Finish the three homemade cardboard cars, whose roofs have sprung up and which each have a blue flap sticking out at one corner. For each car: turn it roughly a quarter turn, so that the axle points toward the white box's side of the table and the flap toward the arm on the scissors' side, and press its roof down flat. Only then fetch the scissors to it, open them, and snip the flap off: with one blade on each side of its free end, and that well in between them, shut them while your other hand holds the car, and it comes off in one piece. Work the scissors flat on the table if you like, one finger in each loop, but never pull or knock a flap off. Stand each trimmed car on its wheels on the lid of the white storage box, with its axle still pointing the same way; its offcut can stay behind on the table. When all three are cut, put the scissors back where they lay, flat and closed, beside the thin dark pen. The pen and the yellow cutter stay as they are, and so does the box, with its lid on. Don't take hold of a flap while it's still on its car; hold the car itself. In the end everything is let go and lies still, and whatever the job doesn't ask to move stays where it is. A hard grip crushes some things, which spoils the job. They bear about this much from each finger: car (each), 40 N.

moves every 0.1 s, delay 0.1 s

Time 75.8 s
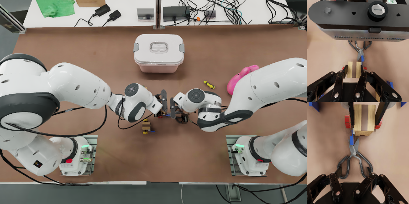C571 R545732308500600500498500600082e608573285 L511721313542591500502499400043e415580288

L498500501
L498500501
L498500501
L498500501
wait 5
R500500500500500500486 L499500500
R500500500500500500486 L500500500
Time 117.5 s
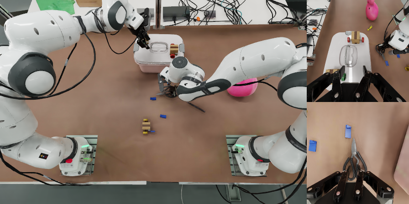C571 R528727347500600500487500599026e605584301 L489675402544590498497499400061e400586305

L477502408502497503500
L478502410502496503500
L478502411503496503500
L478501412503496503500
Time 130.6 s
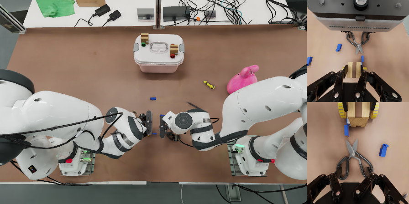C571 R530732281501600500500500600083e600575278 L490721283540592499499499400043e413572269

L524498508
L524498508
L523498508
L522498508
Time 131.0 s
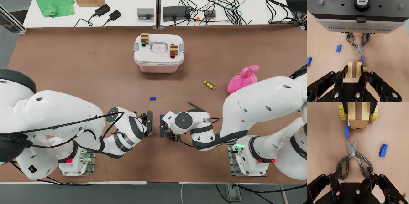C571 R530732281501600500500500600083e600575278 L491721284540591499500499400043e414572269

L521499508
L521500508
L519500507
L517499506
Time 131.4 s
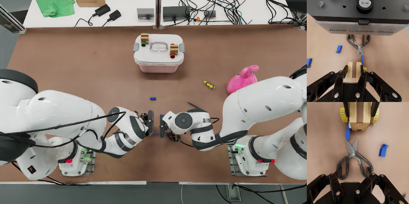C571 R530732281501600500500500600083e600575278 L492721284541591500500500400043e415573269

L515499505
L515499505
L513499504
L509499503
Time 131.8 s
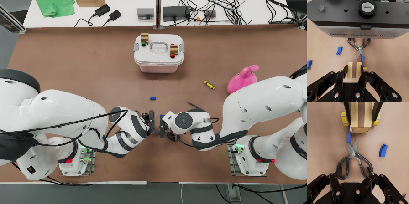C571 R530732281500600500500500600083e600575278 L495721285542591500500500400043e416574270

L505499502
hold
hold
L498499499
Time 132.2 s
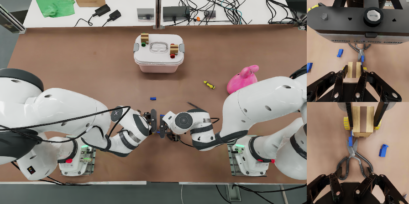C571 R530732281500600500500500600083e600575278 L497721286542591500500500400043e417575271

L498499499
L498499499
L498499499
L498499499
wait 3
R500501500500499500485 L499499499
R500501500500499500485
R500500500500500500479
R500499500500500500493
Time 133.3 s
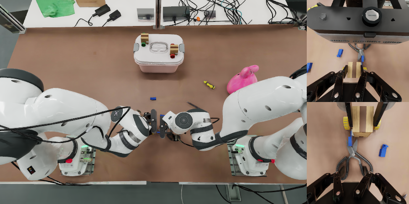C571 R530732281500600500500500600067e600575278 L497721286542591500500500400043e417575271

R500498500500500500487
R500498500500500500493
R500497500500500500486
R501498499500500500492
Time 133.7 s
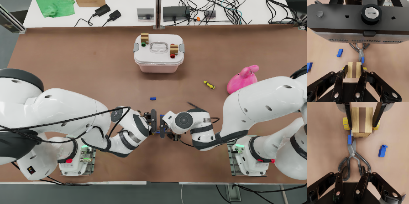C571 R530732281500600500500500600054e600574278 L497721286542591500500500400043e417575271

R501497499500500500485
R501497499500500499493
R501497499500500500484
R501497500500500500490
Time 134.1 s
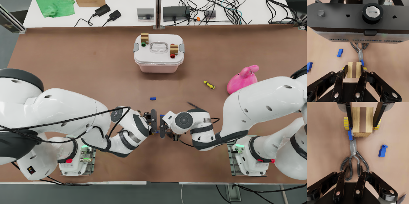C571 R530732281500600500500500600039e601574277 L497721286542591500500500400043e417574270

R501497500500500500479
R499497500500500500484 L502499498
R497497501500501500470 L504499498
R496497501500500500471 L504499498
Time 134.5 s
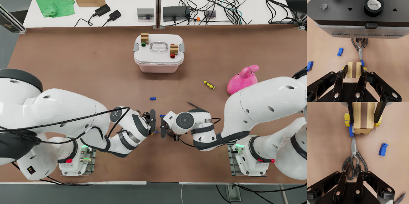C571 R531731281500600500499500600027e601574277 L496721286542591501500501400043e417574270

R495498500500500500474 L504499499
R496498500500500500474 L504499500
R498499500500500499474 L502499502
L502499503
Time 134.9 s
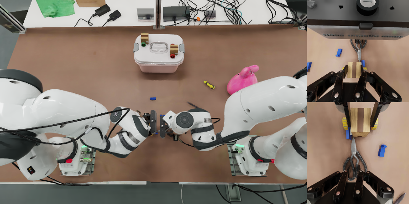C571 R529731281499600500500500600026e601574277 L496721285542591500499500400043e417574270

R502501500 L502499503
R502501500 L502499503
L502500503
L501500502
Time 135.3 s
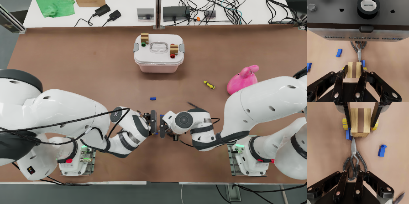C571 R530731281500600500500500600026e601574277 L497721285542591500500500400043e417574270

L500501502
R502501500
R504501500
R508498500
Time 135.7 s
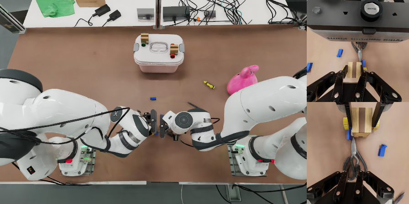C571 R530731281501600500500500600026e602574277 L497721286542591500500500400043e417574270

R512496500
R513491499 L500497499
R513486499 L500493499
R511486500 L500484499
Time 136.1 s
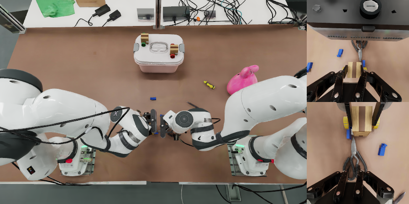C571 R531730281501600499500501600026e602573277 L497720286543590500501500400043e416574271

R509488500 L497477500
R509492500 L493478501
R508496500 L491482501e478508549
R508497500 L490490501e487510542
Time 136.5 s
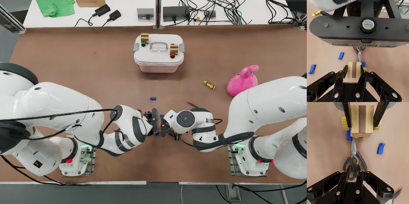C571 R531727281501600499500501600026e605572276 L499714286544590501502500400043e411573275

R507498500 L495497499
R506498500 L501502497
R503498500 L504503496
R501498500 L503502496
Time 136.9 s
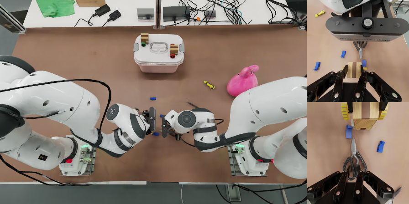C571 R533727281501600500500500600026e605571275 L496712286543590501501501400043e408574281

L503501497
R498500499 L503500498
R498501499 L502501499
R498501499 L501501500
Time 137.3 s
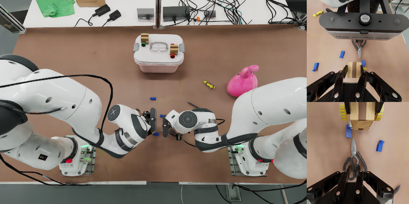C571 R534727281501600500500500600026e606570274 L497712285542591500500500400043e408575284

R498501500
hold
hold
hold
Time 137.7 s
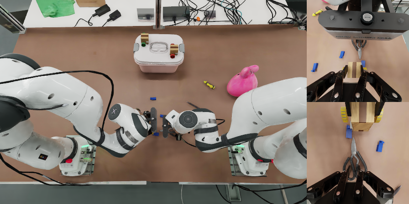C571 R533726281501600500500500600026e606570274 L497713285542591500500500400043e408576286

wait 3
R505498505500502500490 L498493508
R510495510500504500490 L497487514
R524490523500508500490 L497471532
R538486534501512500490 L498460548
R549486544501516501490 L499450560497500499490e455529566
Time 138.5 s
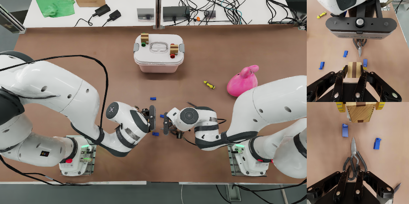C571 R536726284501600498506502600026e608570275 L494707290541591503500504400043e403576290

R556488548502518501490 L501446566495499498490e460518544
R559491549503518500490 L502446566498497493490
R543493533503513500490 L504462546500497493490
R524495517502507500490 L502479521502500496490
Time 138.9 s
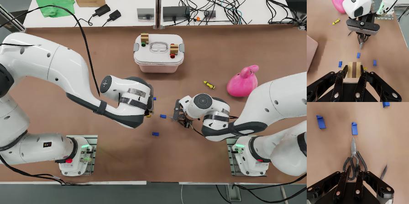C571 R551724299500600498524502597026e615566273 L493691311544590503504502400043e391580302

R509495504 L501495499
R501496498 L501502491501503501490
R500496498 L500503492501503501490
R500496498 L498504494501503502490
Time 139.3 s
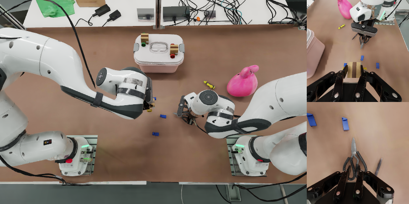C571 R555724302500600499529501596026e618566273 L494686315547588504505502400043e387580302

R500496498 L498504496
R501497499 L498504498
R502498499 L498503501
R502499500 L498502503
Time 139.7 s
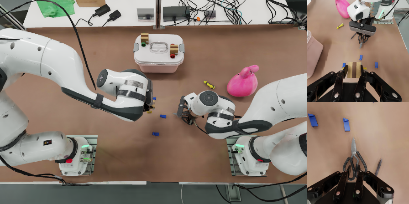C571 R555723302500600500528500596026e618565272 L493687313546589504503502400043e388580302

L498501504
L499501504
L499501504
L500501503
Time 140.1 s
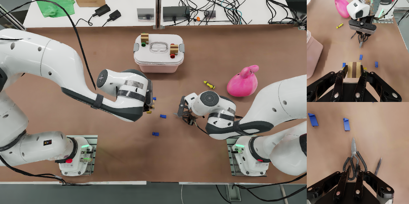C571 R555723302500600500528500596026e619565271 L493687313546589504503503400043e388580302

L500501502
hold
hold
hold
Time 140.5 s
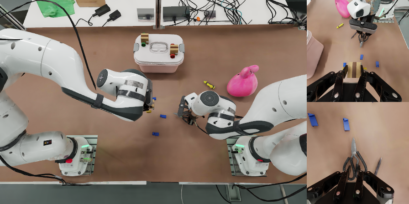C571 R555723302500600500528500596026e619565271 L493688314546589504502504400043e388580302

hold
L502499502500499499490e500500500
L506498508500498498490e500500500
L511497518501496495490e500501501
L520493530503494492490e500501501
L530488542503492488490e500501501
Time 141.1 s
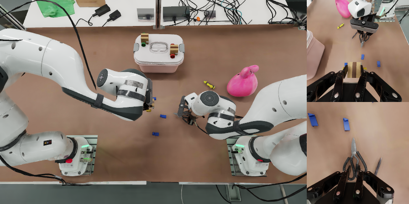C571 R555723302500600500528500596026e619565271 L493688316546589506502506400043e388580303

L537483551503490484490e500501501
L542477560504490482490e500501501
L544471566504490480490e500501501
L546465570504490478490e501501501
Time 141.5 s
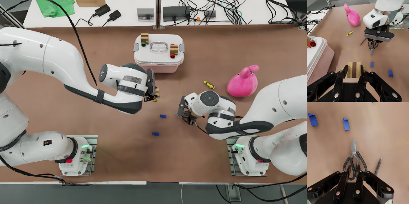C571 R555723302500600500528500596026e619565271 L502685332557581515509512401043e388581303

L546459572504492477490e501500500
L544454571503494477490e501500500
L541450569503496477490e501500500
L540444570503499478490e501499499
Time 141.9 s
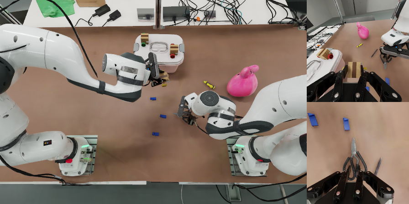C571 R555723302500600500528500596026e619565271 L513675353571566523516516403043e388582305

L536443564502501479490e500499498
L529446553500504483490e499498498
L522447546499507486490e499498497
L515452539497508490490e499497497
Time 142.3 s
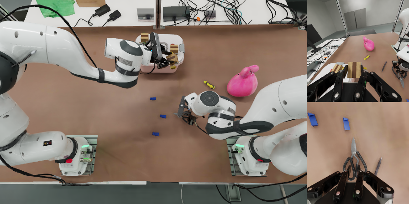C571 R555723302500600500528500596026e619565271 L523661373583550523516519403043e387583306

L507459533496510494490e499497496
L500467527495510499490e500496495
L492475522495510503490e500495495
L485484519494509508490e501495494
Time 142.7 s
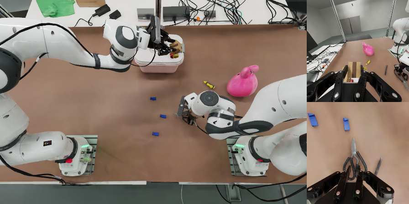C571 R555723302500600500528500596026e618565271 L525652383588546513505518402043e386584307

L478492516493507512490e501495494
L470499515492505516490e500495494
L463505516492503519490e500495494
L456510516492501521490e500495495
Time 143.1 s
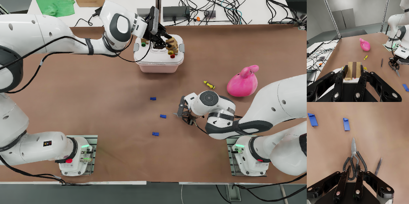C571 R555723302500600500528500596026e618565271 L519652389582557502493514401043e386584308

L451513518493499522490e500495495
L448514518493497523490e500495495
L446514518494495523490e500496495
L446512517494493522490e500496495
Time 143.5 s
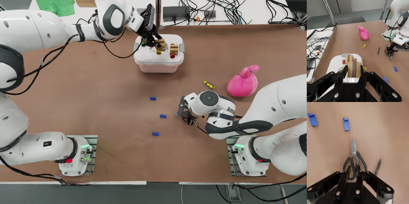C571 R555723302500600500528500596026e618565271 L504659394567574498489508401043e385585308

L448509516495492521490e500495495
L451506515496491519490e500495495
L457502512496492516490e501495495
L465499509496492513490e501495495
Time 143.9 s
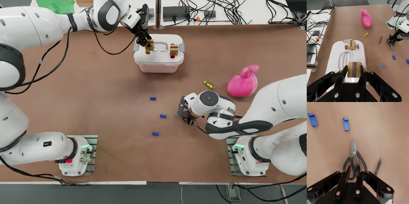C571 R555723302500600500528500596026e618565271 L490665400551586499492503400043e384585308

L475497505497494509490e502495495
L484494502497495506490e502496495
L490493499497496504490
L492492499497496503490
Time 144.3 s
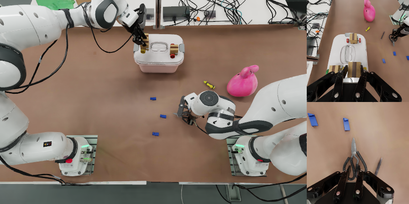C571 R555723302500600500528500596026e618565271 L484667402545590500495502400043e384585308

L492492499498496503490
L492492499498496503490
L493493499498497502490
L495494499
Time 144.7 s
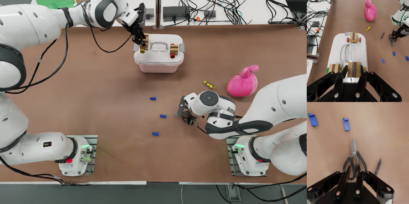C571 R555723302500600500528500596026e618565271 L483666402543590499497501400043e384584308

L498497499
hold
L501502499
L502502500
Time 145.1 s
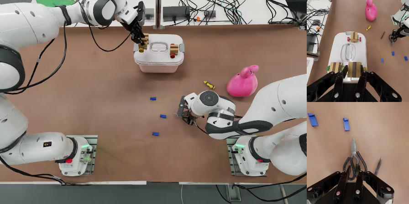C571 R555723302500600500528500596026e618565271 L482664401542591499498500400043e384583307

L502502500
L502502499
L502502499
L502502500
L502502500
L502502500
R506498506500502500490 L501507499
R511495511500504500490 L500513499
R525494524500509500490 L500527499
R537492534500513500490 L500539501
R549491544501516500490 L502542502
R556492547501518500490 L503540503
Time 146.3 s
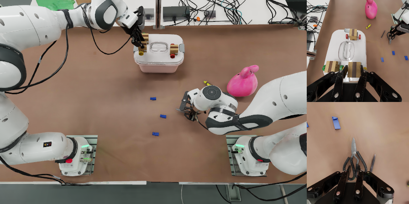C571 R561723309500600499538501593026e620565272 L481671400541591498499498400043e384584308

R558495546501519500490 L503529504503501499490
R558498544501519500490 L502518505503502500490
R555508542500518501490 L501510505504502500490
R552517541500517501490 L500505505504502501490
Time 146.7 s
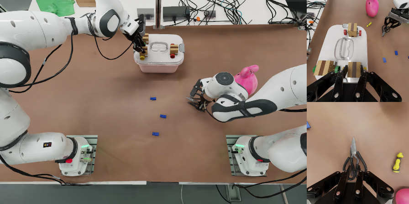C571 R577723325501600499556500583026e624564275 L481681400543590497500496400043e384587311

R540522533501513501490 L500503505504502501490
R529525525501510501490 L500503505504502501490
R514521514500505501490 L499503505504502500490
R502515507 L499502506504501500490
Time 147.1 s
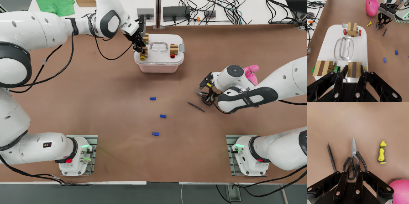C571 R591727335501600499568500573026e626566281 L482681400543590497499496400043e385587311

R496509505 L499502505504501500490
R495506504 L499502504503501501490
R496504504 L499502502
R497504503
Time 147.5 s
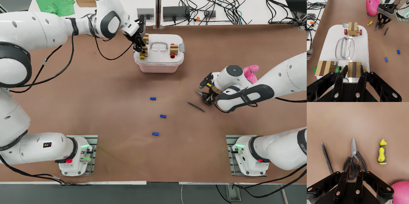C571 R592729336501600498569501572026e625567284 L481682401542591499499499400043e385587311

R497505503
R497506503
R497506503
R497506503
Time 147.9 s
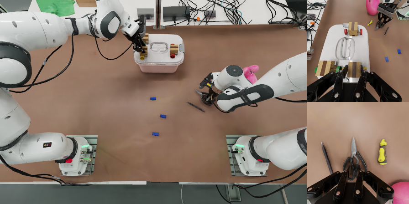C571 R591730336501600498569501573025e625567285 L481682401542591499498500400043e385587311

R497505503
R497504503
R498504502
R499503501
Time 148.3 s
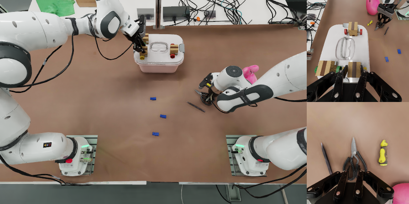C571 R591730336501600499569500573025e625568286 L481682401542591499498500400043e385587311

R500502501501500500514
R500500501501500500508
R500499500500500500508
hold
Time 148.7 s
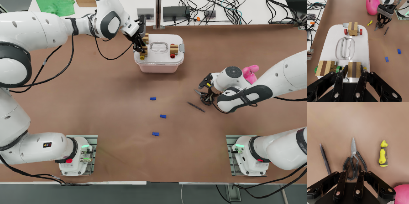C571 R591731337500600500569500573033e624568287 L481682401542591499498500400043e385587311

hold
hold
hold
hold
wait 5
